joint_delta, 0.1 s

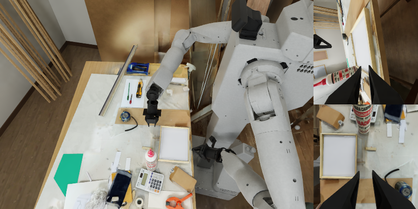R joints -61 -22 90 96 -28 -51 37, 449 172 147, -6 42 -90, 99 15 0, 31. L joints -43 71 -41 -126 -37 38 -27, 177 238 60, 81 -24 -54, -54 8 -84, 18. Camera 293 750 1195, 12 -57 -82, -98 -22 0

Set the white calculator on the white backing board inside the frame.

R500500500500500500500501 L509582527444572506599496
